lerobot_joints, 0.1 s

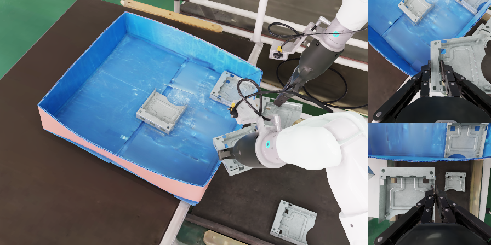R joints 152 -72 -94 71 -73 -89 144, 485 -101 370, 33 13 -93, 2 -99 -13, 2. L joints -144 51 82 -70 79 82 -75, 558 143 401, 45 -35 -82, -76 -63 -15, 20. Camera 431 698 1239, 24 -57 -79, -92 -39 0
{"right_j1.pos": 151.8, "right_j2.pos": -72.0, "right_j3.pos": -94.2, "right_j4.pos": 71.4, "right_j5.pos": -72.7, "right_j6.pos": -89.4, "right_j7.pos": 143.5, "right_grip.pos": 2, "left_j1.pos": -143.9, "left_j2.pos": 51.3, "left_j3.pos": 81.8, "left_j4.pos": -70.1, "left_j5.pos": 78.9, "left_j6.pos": 82.2, "left_j7.pos": -74.5, "left_grip.pos": 21}

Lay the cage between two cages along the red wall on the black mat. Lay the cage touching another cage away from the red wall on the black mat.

{"right_j1.pos": 147.9, "right_j2.pos": -72.0, "right_j3.pos": -96.3, "right_j4.pos": 74.5, "right_j5.pos": -70.7, "right_j6.pos": -89.4, "right_j7.pos": 145.0, "right_grip.pos": 0, "left_j1.pos": -140.3, "left_j2.pos": 45.6, "left_j3.pos": 78.7, "left_j4.pos": -70.1, "left_j5.pos": 72.0, "left_j6.pos": 84.8, "left_j7.pos": -59.8, "left_grip.pos": 0}
